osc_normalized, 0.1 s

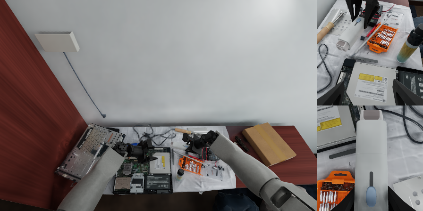R 568 -120 87, 13 53 -84, 96 -27 -2, 37. L 504 82 163, 14 -82 -56, -99 -17 1, 63. Base. Camera 159 60 1010, 63 0 -78, 0 -100 0

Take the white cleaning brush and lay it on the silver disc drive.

[-0.036, 0.066, 0.039, 0.003, 0.000, 0.111, 0.43, 0.000, 0.000, 0.000, 0.000, 0.000, 0.000, -0.42, 0.000, 0.000, 0.000]
